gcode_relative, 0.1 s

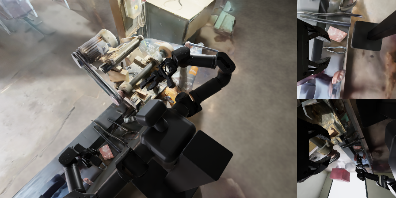R 293 -176 430, 34 65 -68, 24 64 73, 66. L 305 360 102, -9 -2 -100, -14 99 -1, 61. Camera -164 311 1467, 32 -38 -87, -76 -65 0

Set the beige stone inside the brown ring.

T1 G91 G1 X0.0 Y0.0 Z0.0 A0.0 B0.0 C0.0 S66.0
T2 G91 G1 X0.3 Y0.0 Z-0.1 A0.0 B0.0 C0.0 S61.8
